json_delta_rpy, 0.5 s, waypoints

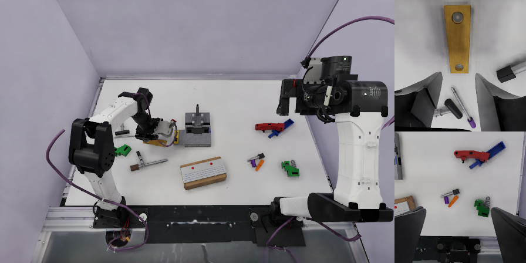R 277 -307 343, 63 -1 -78, 0 -100 1, 90. L 344 226 53, -6 -22 -97, -98 22 1, 50. Camera -109 13 853, 51 -1 -86, -1 -100 1

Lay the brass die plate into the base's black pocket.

{"right": {"position": {"x": -0.1, "y": -0.1, "z": -0.2}}, "left": {"position": {"x": -5.2, "y": -23.8, "z": 15.9}, "rotation": {"roll": -5.8, "pitch": 0.6, "yaw": 1.7}}}
